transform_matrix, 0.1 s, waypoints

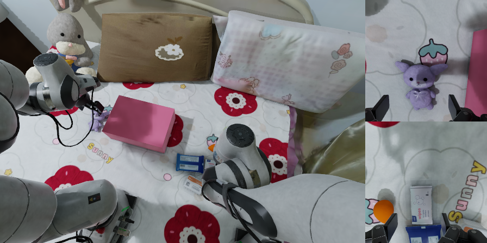R 283 -87 91, -1 -3 -100, -100 -6 1, 70. L 366 548 94, -2 5 -100, 3 -100 -5, 89. Camera 104 23 867, 39 10 -92, 26 -97 0
right matrix: 0.064 -0.998 -0.010 0.283 -0.997 -0.064 -0.033 -0.087 0.032 0.012 -0.999 0.091; gripper: 0.070
left matrix: 0.999 0.027 -0.020 0.366 0.028 -0.998 0.053 0.548 -0.019 -0.053 -0.998 0.094; gripper: 0.089

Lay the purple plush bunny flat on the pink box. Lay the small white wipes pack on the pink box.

right matrix: 0.064 -0.998 -0.020 0.285 -0.998 -0.064 -0.029 -0.085 0.028 0.021 -0.999 0.089
left matrix: 0.999 0.029 -0.018 0.369 0.030 -0.998 0.052 0.547 -0.017 -0.052 -0.999 0.090; gripper: 0.090
